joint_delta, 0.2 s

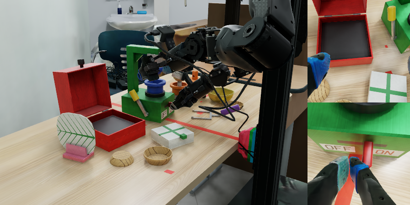R joints 10 3 -41 60 19 -19 -13, 341 -11 50, 74 20 -64, 25 -97 -1, 0. L joints 28 -51 9 123 -41 19 20, 282 178 219, 84 -17 -51, -20 -98 0, 83. Camera -266 912 470, 56 -75 -34, -80 -60 -1

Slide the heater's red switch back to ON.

R498514507509505505502500 L500500499500500500500501
